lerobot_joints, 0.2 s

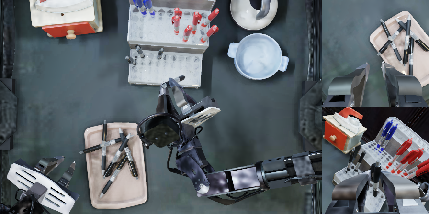R joints 18 14 13 -74 79 88, 59 -19 211, 88 34 -33, 46 -76 46, 13. L joints -42 -7 38 24 65 65, -116 217 104, 32 -20 -93, -50 -86 1, 19. Camera 1 1 852, 2 -1 -100, 1 -100 1
{"right_j1.pos": 17.5, "right_j2.pos": 14.5, "right_j3.pos": 13.1, "right_j4.pos": -74.3, "right_j5.pos": 78.5, "right_j6.pos": 87.7, "right_grip.pos": 21, "left_j1.pos": -42.4, "left_j2.pos": -6.6, "left_j3.pos": 38.2, "left_j4.pos": 24.0, "left_j5.pos": 64.8, "left_j6.pos": 65.0, "left_grip.pos": 32}

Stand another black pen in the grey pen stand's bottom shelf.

{"right_j1.pos": 14.8, "right_j2.pos": 13.9, "right_j3.pos": 13.5, "right_j4.pos": -75.6, "right_j5.pos": 74.1, "right_j6.pos": 91.0, "right_grip.pos": 0, "left_j1.pos": -39.7, "left_j2.pos": -3.6, "left_j3.pos": 35.1, "left_j4.pos": 24.3, "left_j5.pos": 63.9, "left_j6.pos": 67.4, "left_grip.pos": 44}
